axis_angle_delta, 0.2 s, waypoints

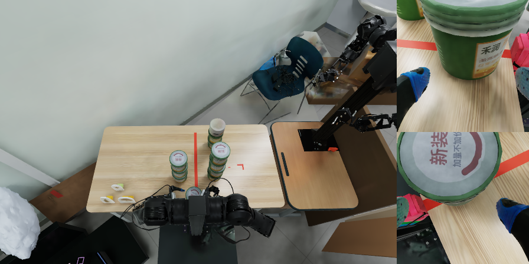R 137 -39 71, 32 63 -70, 89 -45 0, 93. L 148 62 29, 14 -96 -26, -99 -15 0, 94. Camera -153 18 1322, 51 -3 -86, -3 -100 2

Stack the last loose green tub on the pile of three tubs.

right position: 0.9 2.1 -1.7; rotation: -0.87 0.35 0.34 0.3; gripper: 9.5
left position: 0.6 -2.9 -0.6; rotation: -0.57 0.13 0.81 0.4; gripper: 9.5
